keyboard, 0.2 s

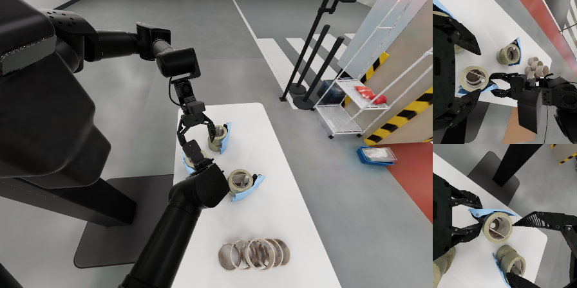R -86 626 300, -30 85 43, 81 -1 58, 41. L -57 543 371, 25 83 -50, -88 -2 -47, 95. Camera 717, 0 80 60, 100 0 0

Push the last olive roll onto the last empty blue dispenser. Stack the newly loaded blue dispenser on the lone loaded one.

R> f4 z16 L> a3 r11 w48
